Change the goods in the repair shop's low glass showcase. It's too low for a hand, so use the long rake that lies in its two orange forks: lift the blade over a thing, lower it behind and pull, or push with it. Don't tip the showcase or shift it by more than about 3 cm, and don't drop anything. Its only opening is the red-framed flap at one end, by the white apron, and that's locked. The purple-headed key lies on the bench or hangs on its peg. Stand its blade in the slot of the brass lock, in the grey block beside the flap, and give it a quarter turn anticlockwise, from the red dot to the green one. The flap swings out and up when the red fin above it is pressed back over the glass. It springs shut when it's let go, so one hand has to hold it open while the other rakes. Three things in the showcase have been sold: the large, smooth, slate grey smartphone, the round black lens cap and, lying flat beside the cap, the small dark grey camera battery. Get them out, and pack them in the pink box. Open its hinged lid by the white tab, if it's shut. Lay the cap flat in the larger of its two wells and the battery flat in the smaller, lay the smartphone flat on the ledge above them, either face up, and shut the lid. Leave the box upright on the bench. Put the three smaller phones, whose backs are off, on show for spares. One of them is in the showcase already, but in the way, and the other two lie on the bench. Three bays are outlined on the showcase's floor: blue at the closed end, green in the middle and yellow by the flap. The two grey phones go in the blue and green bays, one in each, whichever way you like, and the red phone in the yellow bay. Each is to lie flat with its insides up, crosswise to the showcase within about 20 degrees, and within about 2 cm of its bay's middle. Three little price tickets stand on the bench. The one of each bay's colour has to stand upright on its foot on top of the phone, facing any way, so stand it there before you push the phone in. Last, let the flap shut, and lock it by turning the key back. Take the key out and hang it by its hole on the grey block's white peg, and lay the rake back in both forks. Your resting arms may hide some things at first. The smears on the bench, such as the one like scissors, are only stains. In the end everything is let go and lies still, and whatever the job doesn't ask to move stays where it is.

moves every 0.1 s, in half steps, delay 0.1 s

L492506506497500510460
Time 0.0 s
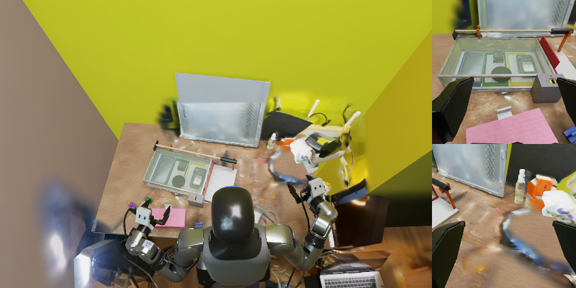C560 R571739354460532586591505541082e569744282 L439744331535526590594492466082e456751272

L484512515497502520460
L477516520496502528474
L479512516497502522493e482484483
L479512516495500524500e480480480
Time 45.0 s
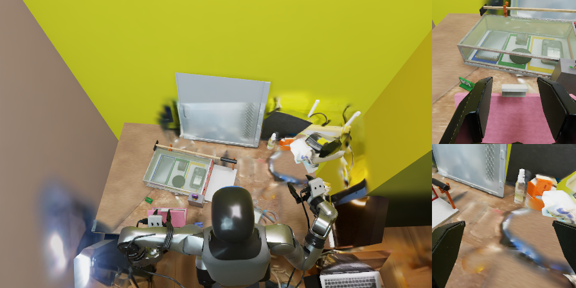C560 R571739354460532586591505540082e569744282 L440755327503533594600500497043e427704292

L500504487493500498500
L498504487493498500500
L498506487494498499500
L499506488494498499500
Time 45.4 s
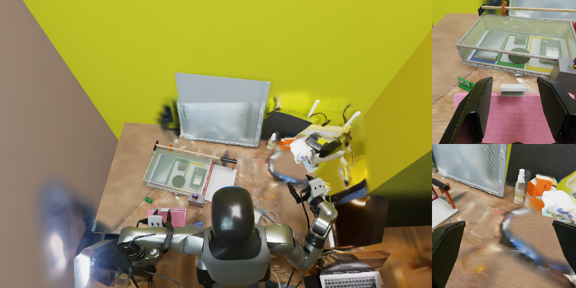C560 R571739354460532586591505540082e569744282 L440755327504533594600500496043e427704292

L500506487494500499500
L500504487494498499500
L499504486494498499500
L500504487494500499500
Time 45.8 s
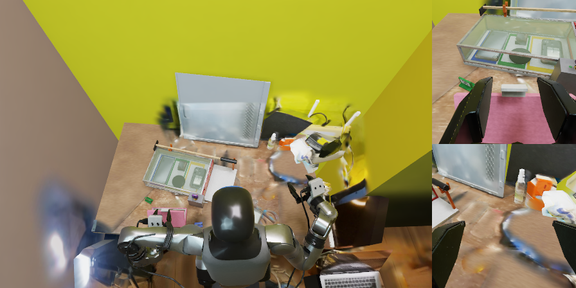C560 R571739354460532586591505540082e569744282 L440755327503533594600500497043e427704292

L502504486493500498500
L500506487493500498500
L498506487493498500500
L498504487494498499500
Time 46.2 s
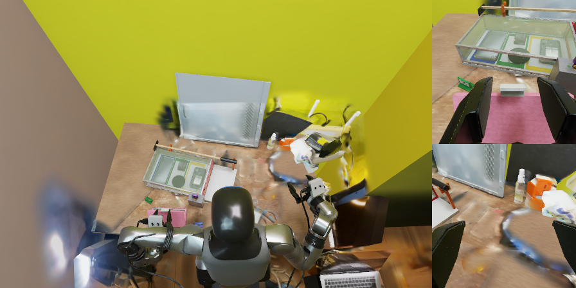C560 R571739354460532586591505540082e569744282 L441755327505533594600499495043e427704292

L498504487494498499500
L499504488494498499500
L500504487494498499500
L500506487494498499500
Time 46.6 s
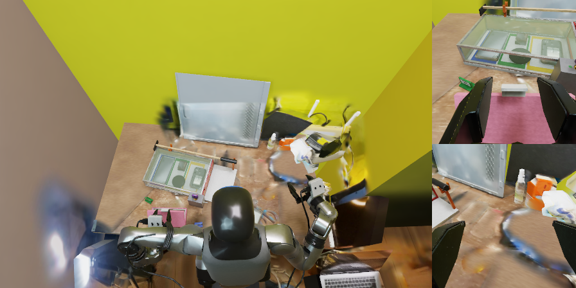C560 R571739354460532586591505540082e569744282 L440755327504533594600500496043e427704292

L507498492497514502460
L514490499500532507460
L511490502501540512471
L514496502501542512491
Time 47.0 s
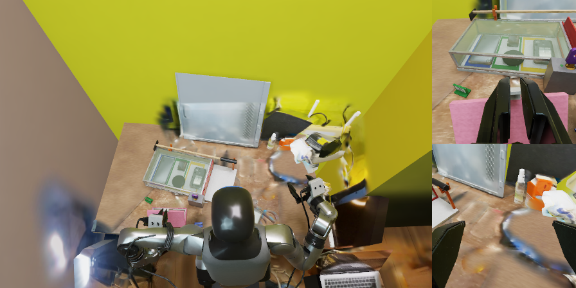C560 R571739354460532586591505540082e569744282 L442753328514532594599503484005e428702291

L512500503502542513500
L511502504502542513500
L508502501501540514500
L507502502502540516500
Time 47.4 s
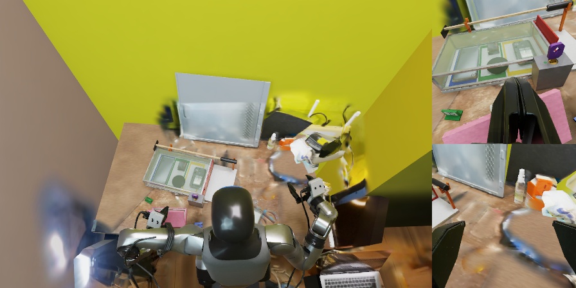C560 R571739354460532586591505540082e569744282 L445753330537530588590511458000e428701290

L506502501500540517500
L503504500497540520500
L500504500497538522500
L496506501497538522500
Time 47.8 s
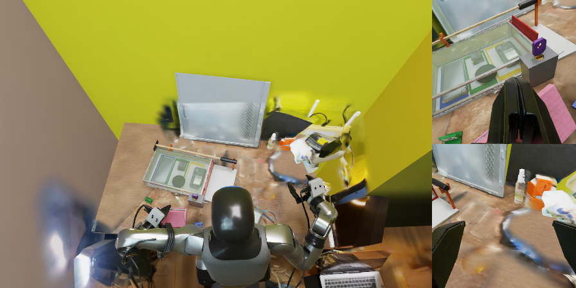C560 R571739354460532586591505540082e569744282 L447753331556534576575520437000e428700290

L493506500495538524500
L491506502494538525500
L487504502490536527500
L484504502489534528500
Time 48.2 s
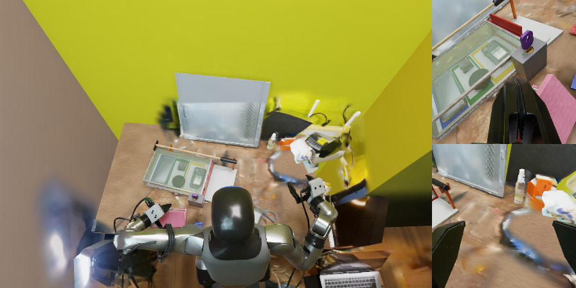C560 R571739354460532586591505540082e569744282 L446754331568543560553528420000e428699290

L478504504488532531500
L475504506488532531500
L469504506484530532500
L465504506482526533500
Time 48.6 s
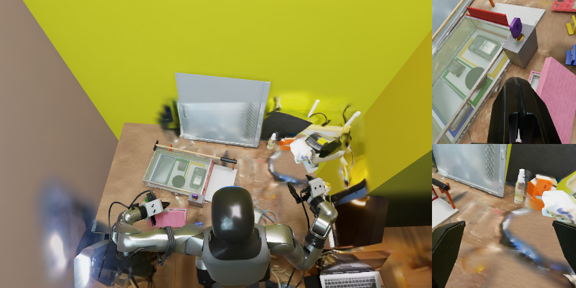C560 R571739354460532586591505540082e569744282 L444754333570556544532530410000e429698290

L463504508478522531500
L462508506476520531500
L471508504480514523500
L468508504480510520500
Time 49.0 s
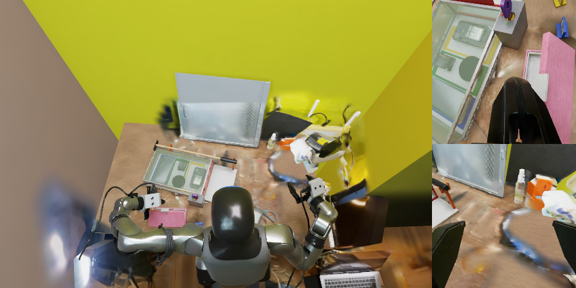C560 R571739354460532586591505540082e569744282 L438754335564573524510522403000e428699292

L467510502477508520500
L465510504477506520500
L462510503476506521500
L461510502474506519500
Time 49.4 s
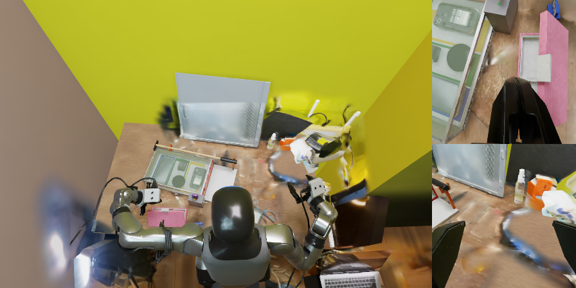C560 R571739354460532586591505540082e569744282 L434756336557582509502510401000e428702296

L460510503474506519500
L472516499485502514500
L482524496493498508500
L488530491
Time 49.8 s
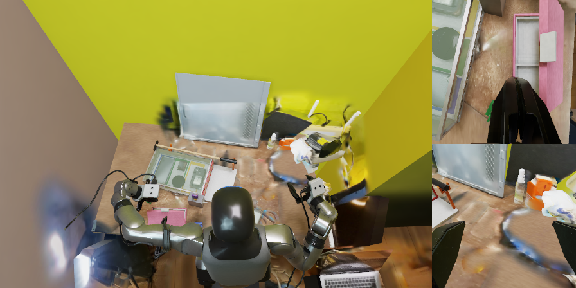C560 R571739354460532586591505540082e569744282 L430759337550587497498498400000e428705301

L494532492
L494530492
L494530492
L494530492
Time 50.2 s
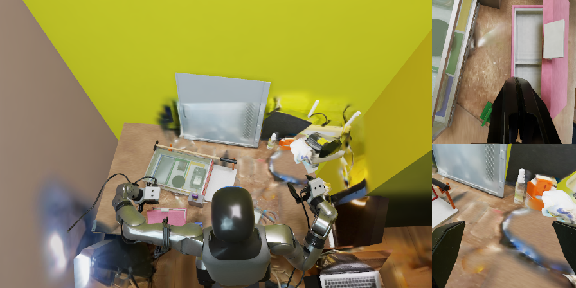C560 R571739354460532586591505540082e569744282 L429764336549587497498498400000e428708302

L493532490e499522498
L493532490e498524497
L492524499
R489502506499496498460 L493506508507500502500
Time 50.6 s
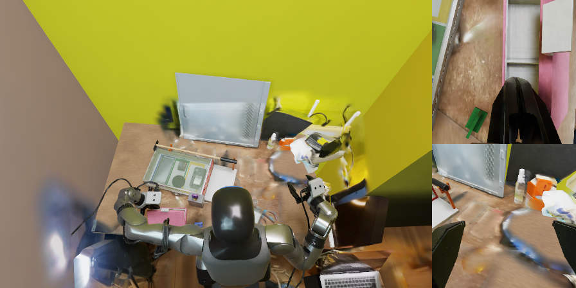C560 R571739354460532586591505540082e569744283 L430771334550587495499495400000e428711303

R478506511496492495460 L492500496
R471508514495490494474 L493498488
R468510514494488492493 L494496485
R468508514495488494500 L495498484
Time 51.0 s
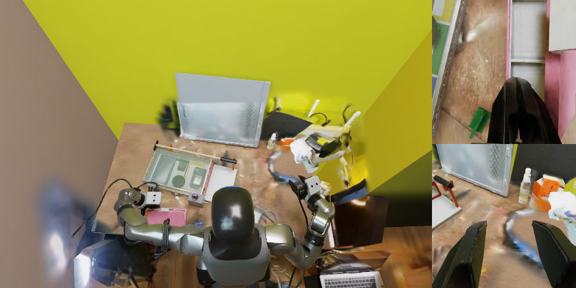C560 R568740356457534584590504544042e570744284 L429772334549587498499498400000e428712302

R468508514495488494500 L494498482
R474508512495490494500 L494498485
R474508512495490494500 L495496484
R472508513495490494500 L494492482
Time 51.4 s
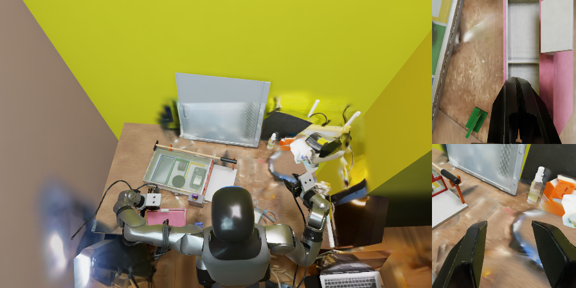C560 R563741358453538580587502550041e571743286 L429772332549587498499499400000e428711301

R469508516495490494500 L494490479
R468508514495488494500 L494488479
R470510513494488492500 L496488478
R470510513496488491500 L494488479
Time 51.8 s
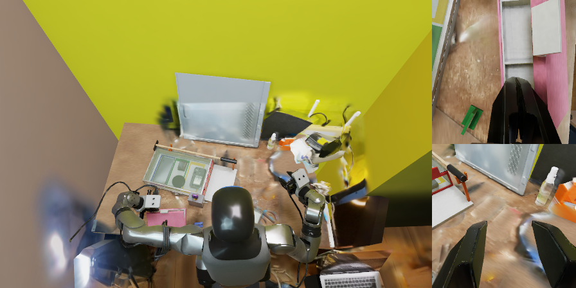C560 R558742360449542575583500556041e572743289 L429770330549587498498498400000e427709299

R477508512495492494500 L497490482
R475506514496492495500 L498490484
R474508515495490494500 L497490482
R471510514495490494500 L496488481
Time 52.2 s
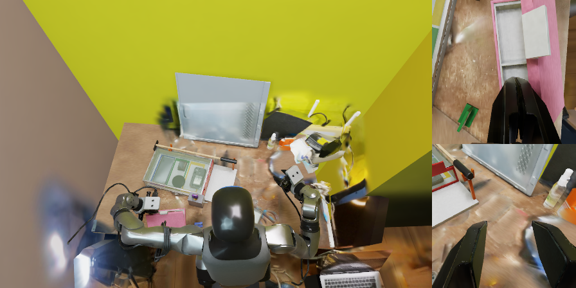C560 R553744362446545571579499561041e573742293 L429769328549587498498498400000e427706298

R472512513495490494500 L496488481
R471510514495490494500 L497488480
R472510516494490492500 L497490480
R478508514495492494500 L497492482
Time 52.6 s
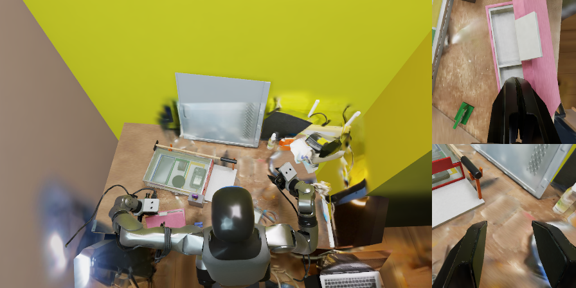C560 R548745364444549567575498566041e573742296 L429767326549587498498498400000e428704296

R480510513495492494500 L496492481
R478508514495492494500 L496492481
R474508515495490494500 L496490478
R472508516495490494500 L498492477
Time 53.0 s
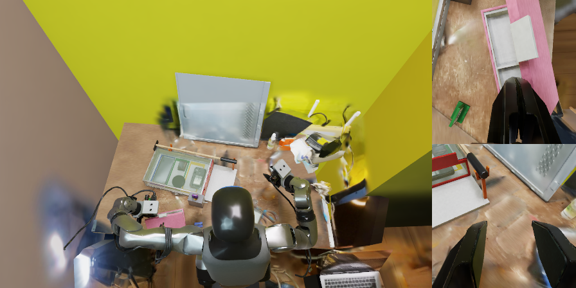C560 R543746367441553561570497571041e574740302 L429766323549587498498498400000e428702295

R472510516494490492500 L498492477
R473510518494490492500 L496492475
R480508513495492494500 L494492479
R480508513495492494500 L494496479
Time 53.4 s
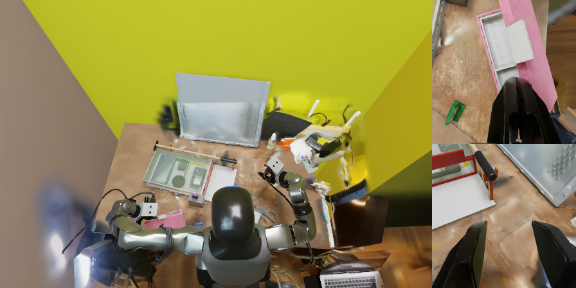C560 R538748369439557555565497576041e573739307 L429765321549587498498499400000e428700294

R476506515495492494500 L497498480
R474504519497490492500 L495498476
R475506516495490494500 L495500474
R475506516497490492500 L495500474
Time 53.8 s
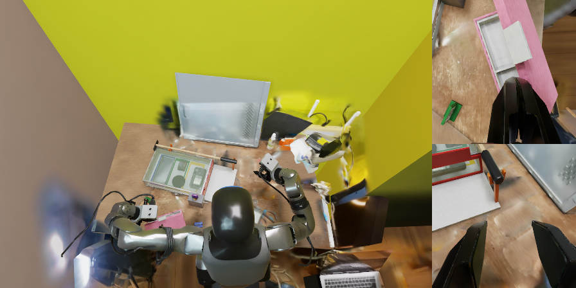C560 R533749371438561549560497580041e572737312 L429764319549587499499500400000e428699293

R473506518497490492500 L495500474
R479504516498492494500 L495500476
R476504515496492495500 L494500475
R474502515496490495500 L494502475
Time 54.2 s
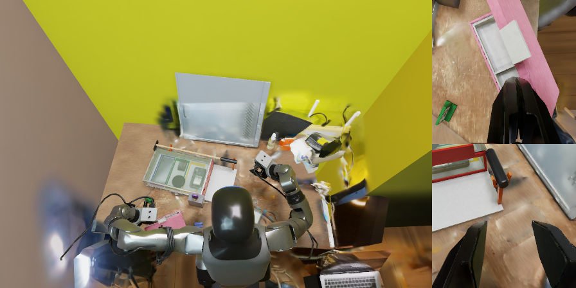C560 R529751373438565544555496583041e571735317 L429764316549587499498500400000e429698292

R469500518498490494500 L494502472
R470504517495490494500 L494502472
R469502518496488495500 L494502472
R470504517495488494500 L495502474
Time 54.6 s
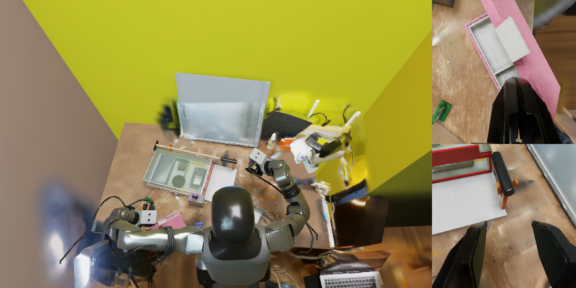C560 R524752376438568538550497587041e568733322 L429765314549587499498500400000e429698292

R475500514499490496500 L495502474
R475500516499492496500 L495502474
R473498518499490496500 L495504474
R467498520498488494500 L494504472
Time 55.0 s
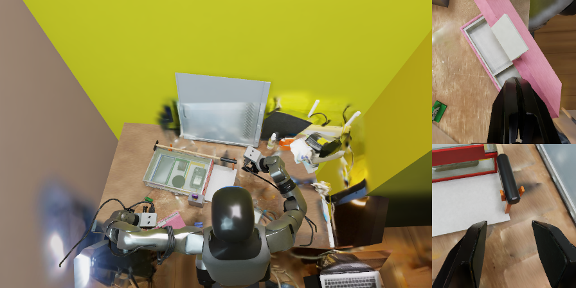C560 R520753378438571532545498590041e565731326 L429766312549587499498500400000e429698292

R469500518497488492500 L494504472
R469500518498490494500 L494504472
R473498518498490494500 L492504473
R475498516499492496500 L492502473495500504500
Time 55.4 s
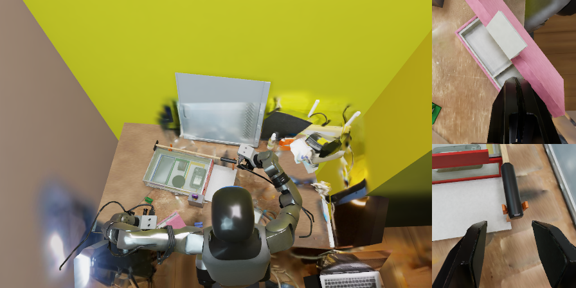C560 R515754380439575526538499592041e561729331 L429766310550587500498500400000e429698292

R476498515499492496500 L491496482495500504500
R478500514500492497500 L493488488495500504500
R481498514500492497500 L494484492
R482496513500492497500 L494484499
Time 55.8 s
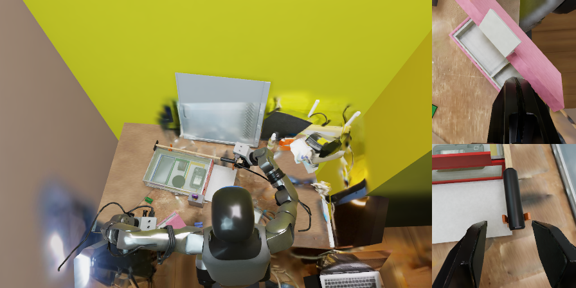C560 R512756382440577522534500594041e557727334 L429766308549587498497499400000e429697291

R482494513500494497500 L496486501
R484494512 L494486502
R483492510502494499500 L494488499
R483492510503494498500 L494490499
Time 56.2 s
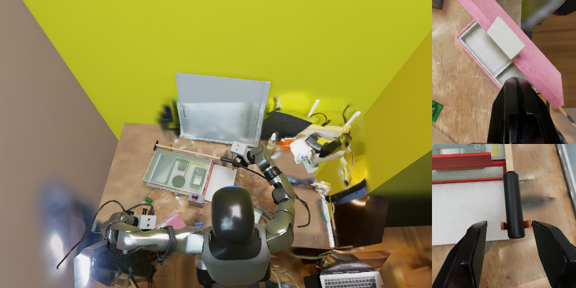C560 R510757383441578519532502595041e555726335 L429764310549587498497499400000e430696291

R484490512504494499500 L493490498
R486492511 L494490499
R486490511503496500500 L494490499
R484488509502496499500 L494488499
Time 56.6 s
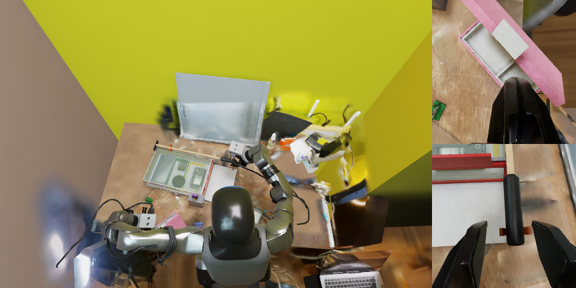C560 R508758384441579517530502595041e553725336 L429763310549587498497499400000e430696291

R484490509502494499500 L493488498
R484490509502494499500 L494490499
R484490509503494498500 L494490499
R486490511 L494490499
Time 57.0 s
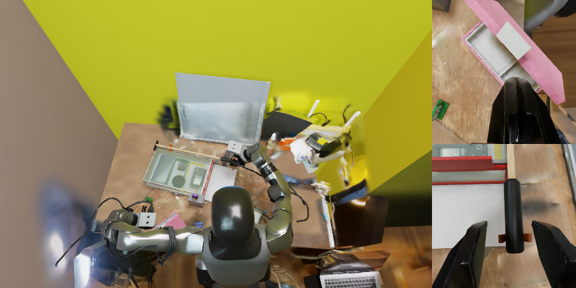C560 R507759384441580515528503596041e551724337 L429761311549587498497499400000e430695291

R486490511504496499500 L496490498
R486490508503496500500 L496490498
R489488508 L495492496
R490486507 L494496495
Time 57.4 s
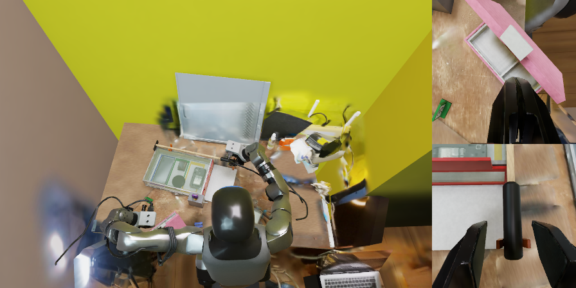C560 R506760385442580514527503596041e549723338 L429760312549587498497499400000e430694290

R492484506 L494496495
R491484504 L494498495
R491484504 L494498495
R491484504 L494498495
R491484504 L494498495
R491484504 L492498493
R491484504 L492498493
R491486504 L494498495
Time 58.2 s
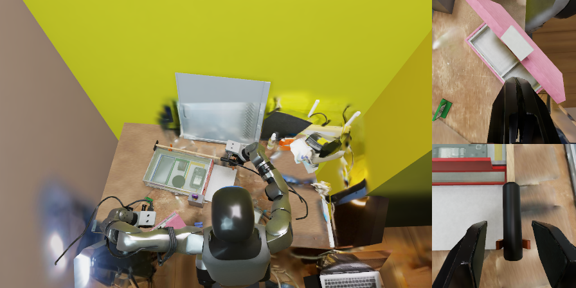C560 R506760385442580513526503596041e548723338 L429760312549587498497499400000e430694290

R491486504 L495498494
R492486506 L495498494
R492486506 L495498494
R492486506 L495498494
R491486504 L495498494
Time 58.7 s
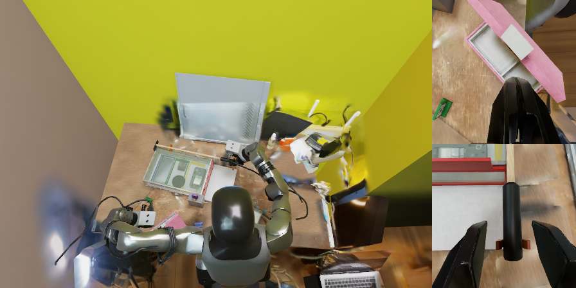C560 R506760385442580514526503596041e548723338 L429760312549587498497499400000e430694290

R491484504 L495498494
R491484504 L495498494
R491484504 L496498495
R491484504 L498498497
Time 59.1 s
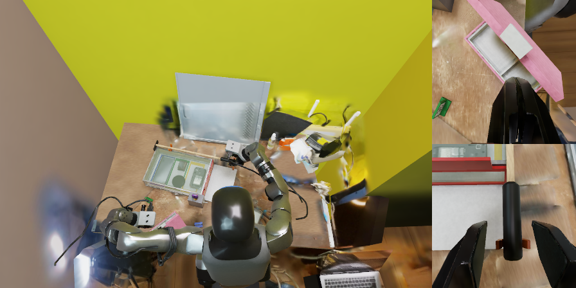C560 R506760385442580513527503596041e548723338 L428760312549587498498499400000e430694290

R491486504
R491486504
R492486506
R491486504
R492486506
R491486504
R491486504 L500484500499496498500
R491484504 L502466499498494497500
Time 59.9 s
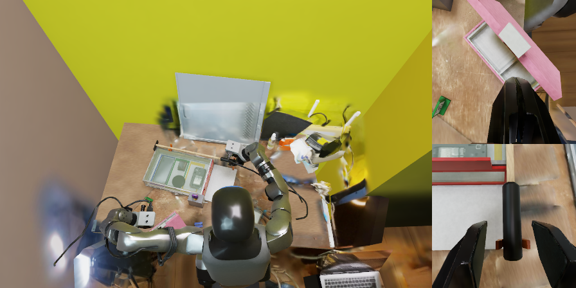C560 R506760385442580514526503596041e548723338 L428759311548588498498498400000e431694290

R491484504 L506468501491484492540
R491484504 L512480506488474484540
R491484504 L515494506483468480536
R491484504 L514498505483464480516
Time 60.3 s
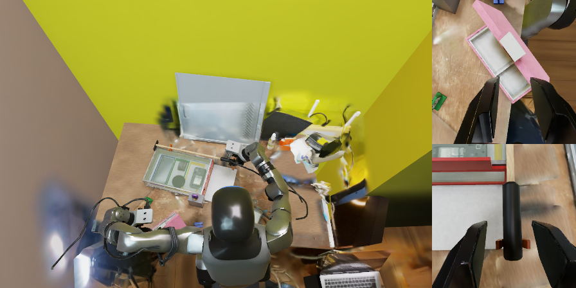C560 R506760385442580514527503596041e548723338 L429755311552586497506493400030e431692289

R494488505 L512500503482464479500
R495492504 L512500503482464479500
R497496502 L512502503480464480500
R497496502 L513502500480464480500
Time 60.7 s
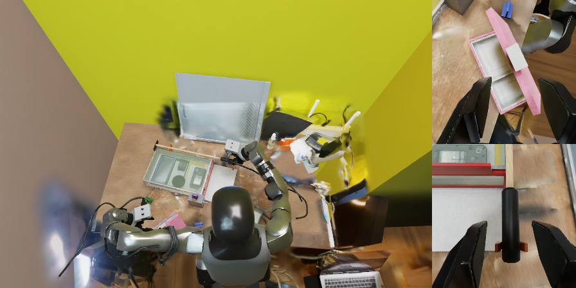C560 R505758386442580514526501597041e548722338 L431754311563578501527479406046e431693290

L513502500480464480500
L513500500480464480500
L513500500480464480500
L513502500480464480500
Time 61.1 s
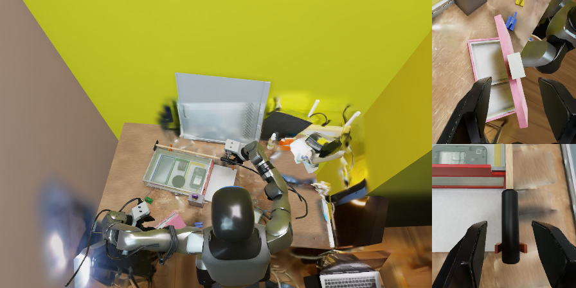C560 R505758386442580514525501597041e548722339 L433754311569572506541467415046e431693290

L513502500480464480500
L513502500479466478500
L510502500486478485500
L506502501492488493500
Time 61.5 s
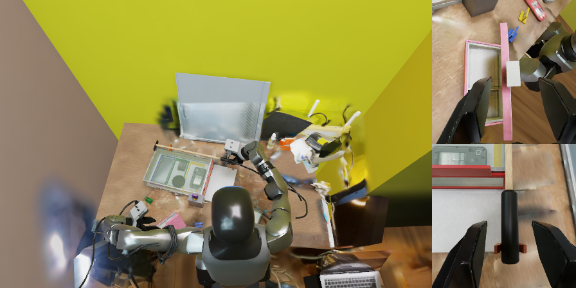C560 R505758386442580514525501597041e548722339 L435754312576564514554451431046e431693290

hold
hold
hold
hold
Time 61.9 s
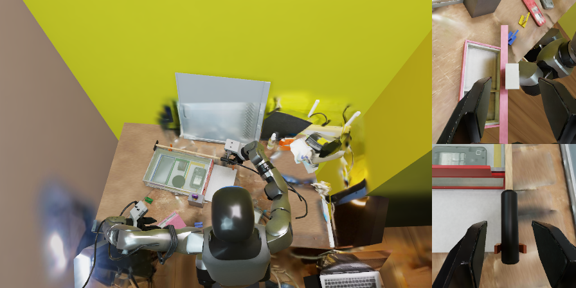C560 R505758386442580514525501597041e548722339 L436754312576563515555449434046e431693290

L503504498
L506510498
L508512497
L506512495
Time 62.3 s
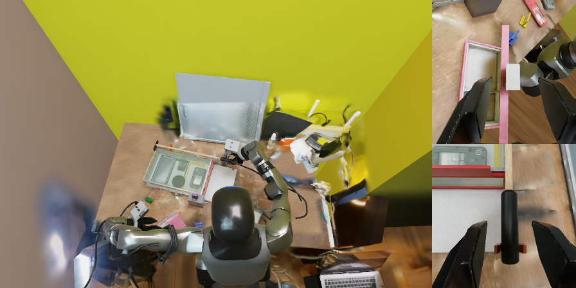C560 R505758386442580514525501597041e548722339 L436755312576563516556449435046e431693290

L506512495
L508512497
L509510496
L508510494
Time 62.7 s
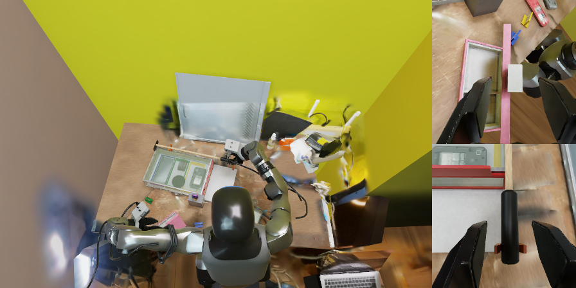C560 R505758386442580514525501597041e548722339 L437756312576563517556449435046e430694291

L508510494
L506510495
L506510495
L509510496
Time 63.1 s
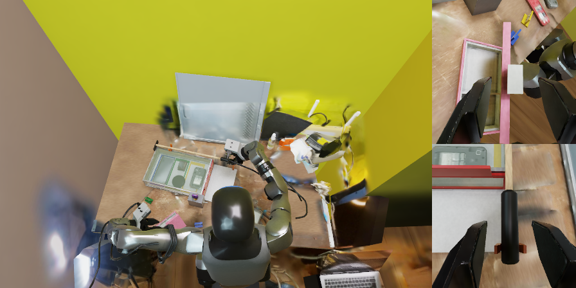C560 R505758386442580514525501597041e548722339 L438757312576563517556449435046e430694291

L509510496
L509510496
L508510494
L506508495
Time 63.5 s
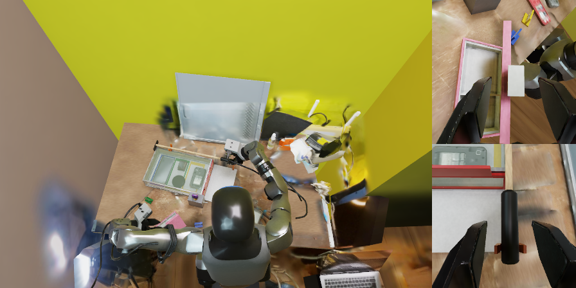C560 R505758386442580514525501597041e548722339 L439759311576563517556449435046e430695291

L506506495499504498460
L505504496499504498460
L505504496499504498469
L503502498499502498485
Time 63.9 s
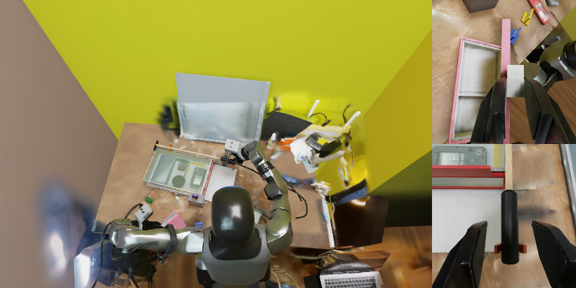C560 R505758386442580514525501597041e548722339 L439759311576563516556449435016e430695291

L503502498499502498485
L503502498499502498485
L502502496
L502502496
L503502498
L503502498
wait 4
L505500496506508505490
